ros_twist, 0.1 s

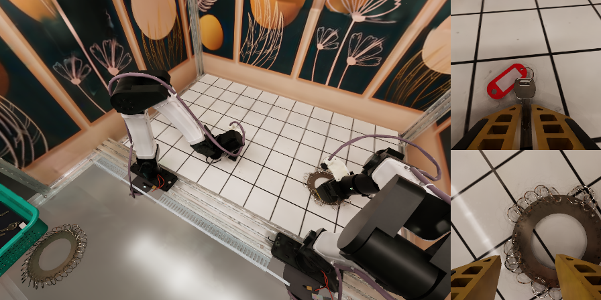R 232 -294 64, 22 35 -91, 85 -53 0, 52. L 277 76 13, 76 -8 -64, -10 -100 0, 6. Camera -185 -131 637, 54 30 -79, 49 -87 0

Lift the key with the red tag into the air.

right_twist: {linear: {x: 0.000, y: 0.000, z: 0.000}, angular: {x: 0.00, y: 0.00, z: 0.00}}
right_gripper: {position: 0.052}
left_twist: {linear: {x: 0.000, y: 0.000, z: 0.000}, angular: {x: 0.00, y: 0.00, z: 0.00}}
left_gripper: {position: 0.000}
